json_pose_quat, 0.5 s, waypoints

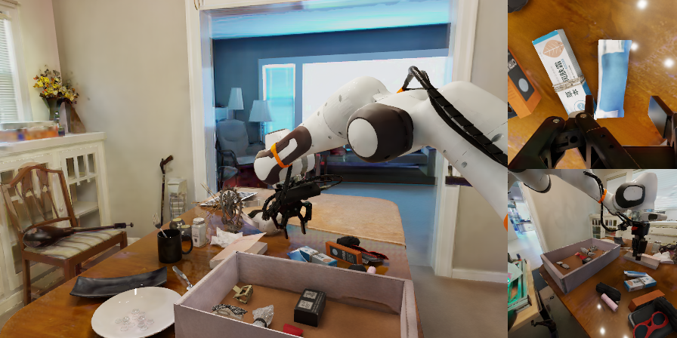R 587 -453 114, -15 -12 -98, 75 63 -19, 57. Camera 197 548 539, 47 -86 -19, -88 -48 -1
{"arm": {"position": [0.587, -0.453, 0.114], "rotation": [0.040, -0.419, -0.903, 0.087], "gripper": 0.057}}

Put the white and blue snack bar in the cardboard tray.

{"arm": {"position": [0.575, -0.461, 0.022], "rotation": [0.041, -0.418, -0.903, 0.087], "gripper": 0.056}}
